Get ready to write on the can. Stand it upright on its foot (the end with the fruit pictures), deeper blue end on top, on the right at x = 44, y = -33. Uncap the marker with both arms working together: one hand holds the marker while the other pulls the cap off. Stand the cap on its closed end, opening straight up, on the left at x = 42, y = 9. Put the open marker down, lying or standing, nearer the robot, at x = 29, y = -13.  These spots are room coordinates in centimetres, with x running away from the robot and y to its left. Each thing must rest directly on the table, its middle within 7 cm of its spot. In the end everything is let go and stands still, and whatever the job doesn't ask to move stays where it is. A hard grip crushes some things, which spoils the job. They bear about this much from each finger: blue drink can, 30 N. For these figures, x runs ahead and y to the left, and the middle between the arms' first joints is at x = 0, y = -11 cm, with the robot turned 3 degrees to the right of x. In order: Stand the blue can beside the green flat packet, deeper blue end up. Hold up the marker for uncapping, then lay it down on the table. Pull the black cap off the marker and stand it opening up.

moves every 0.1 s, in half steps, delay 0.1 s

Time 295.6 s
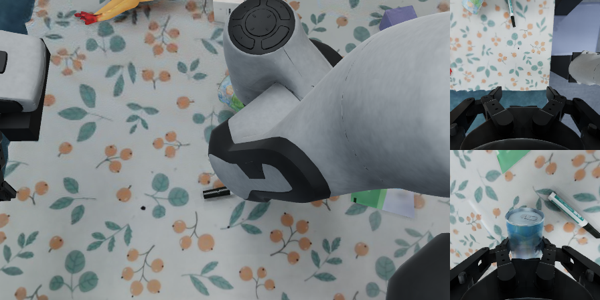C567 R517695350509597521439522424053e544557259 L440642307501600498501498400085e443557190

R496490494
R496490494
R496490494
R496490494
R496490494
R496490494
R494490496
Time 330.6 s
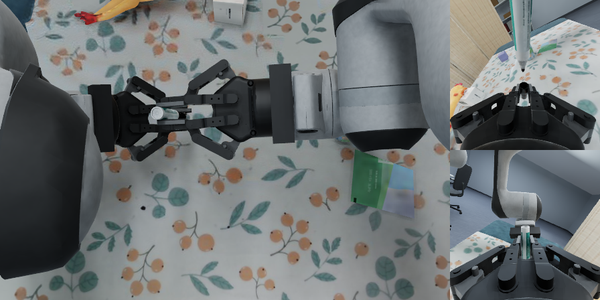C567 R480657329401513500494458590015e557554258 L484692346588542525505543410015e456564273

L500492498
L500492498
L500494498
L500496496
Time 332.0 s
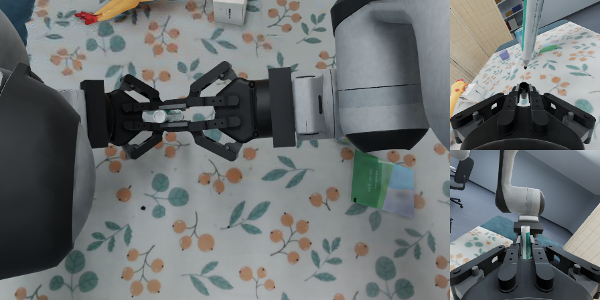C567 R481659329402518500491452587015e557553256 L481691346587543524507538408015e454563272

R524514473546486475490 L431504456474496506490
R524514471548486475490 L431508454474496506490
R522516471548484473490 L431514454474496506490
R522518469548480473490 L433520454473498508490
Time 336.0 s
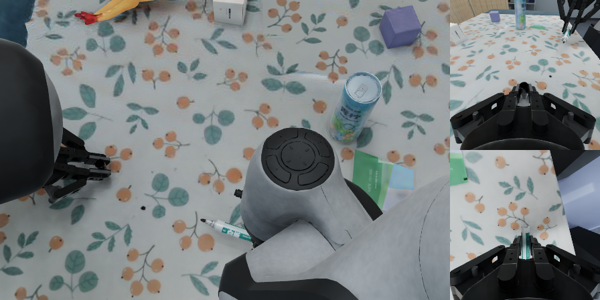C567 R514702299497600502469501405015e557550241 L450707330581557512515500401015e448569282

R506544498494496494490
R504542498494498496490
R504542500494498496490
R502542502
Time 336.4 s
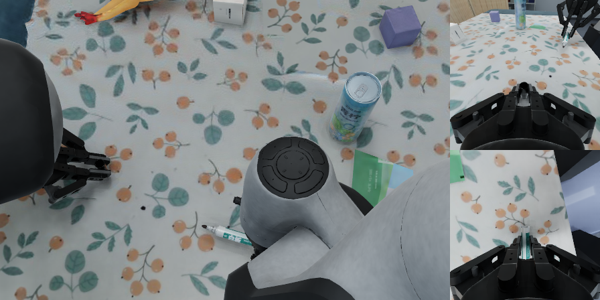C567 R515705298498600502472501404015e555551245 L450707330581557512515500401015e448569282

R502536504
R502534504
R502530506
R501526508
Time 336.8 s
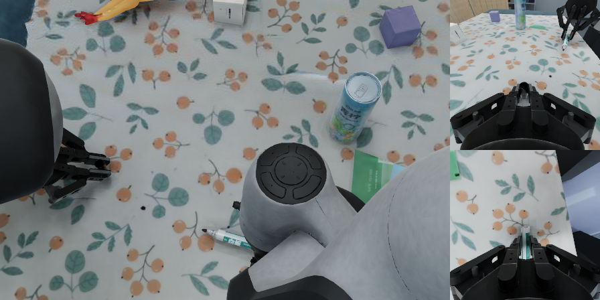C567 R515707298499600502472501404015e553551247 L450707330581557512515500401015e448569282

R501524508
R501522508
R501522508
R503522508
R503522508
R504522506
R504522506
R504522506
R504522506
R504522506
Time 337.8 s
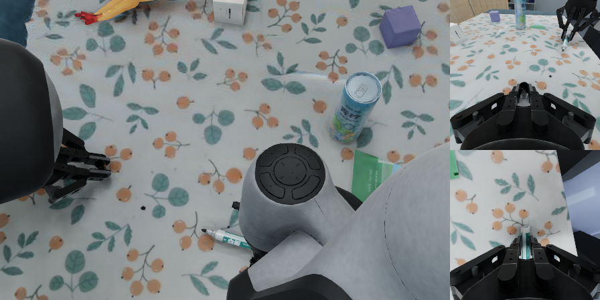C567 R515708298499600502472501404015e553552248 L450707330581557512515500401015e448569282

R502520506
R500516504
R496510502
R494504500
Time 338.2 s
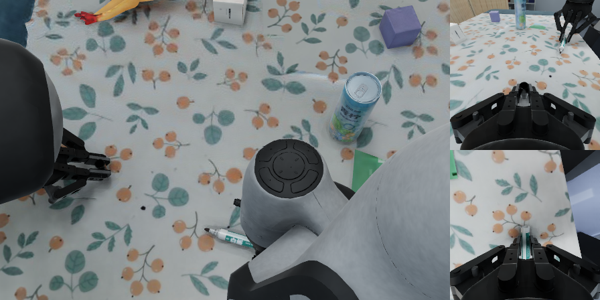C567 R516710299500600500472500404015e552553251 L450707330581557512515500401015e448569282

R496502498
R496500496
R496500496
R496500496
R496500496
R496500496
R496500496
R498502496
hold
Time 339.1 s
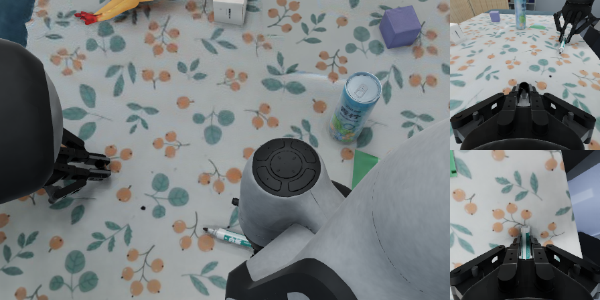C567 R515710299500600500472500404015e552553252 L450707330581557512515500401015e448569282

hold
hold
R502500498500500500532 L502500498500500500532
R502500498500500500532 L502500498500500500532
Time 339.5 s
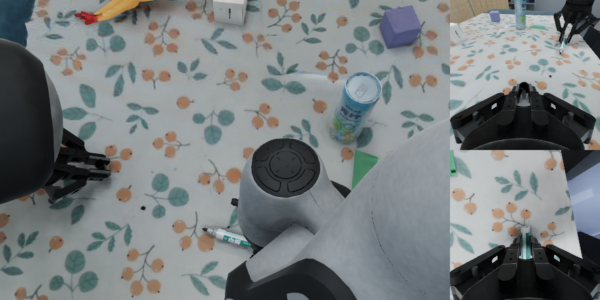C567 R515710299500600500472500404015e551553252 L450707330581557512515500401015e448569282

R502500498500500500532 L502500498500500500532
R502500498500500500522 L500500500500500500522
R500498500500500500511 L500500504500500500510
R500498500 L500498504
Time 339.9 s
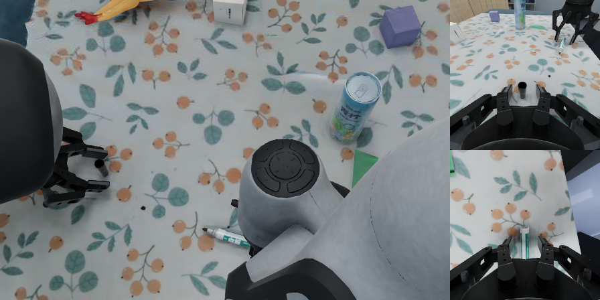C567 R515711298500600499472499404046e551553252 L450708329581557512515500401047e448569282

L500498504
L500498504
L502498504
L502498504
L502498504
L502498504
L502498504
L502498504
R500492500 L496494504
R500484500 L492492503
R500466500 L476482500
R502448500 L464472498
R502424500 L454454495
R502406498 L448438493
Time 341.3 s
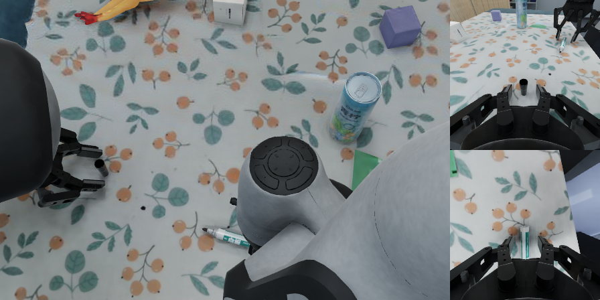C567 R515709299500600499472499404047e553552250 L447707329580558513516500401047e447569281

R502396496 L450418493
R504394494 L454404495
R505402490 L460402495
R503412488 L468404496
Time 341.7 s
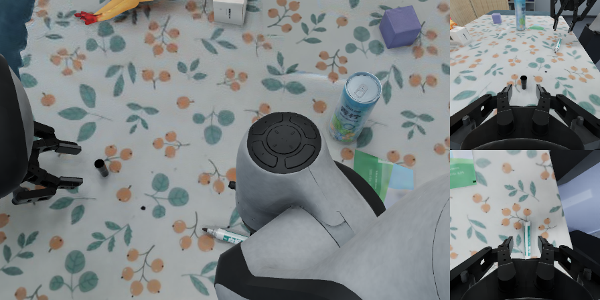C567 R515696300501600500471500404047e559549237 L440700329580559512514501401047e444565277

R501432484 L476420494
R499450484 L485438491
R497470482 L493458488
R495484482 L497472486494500498500
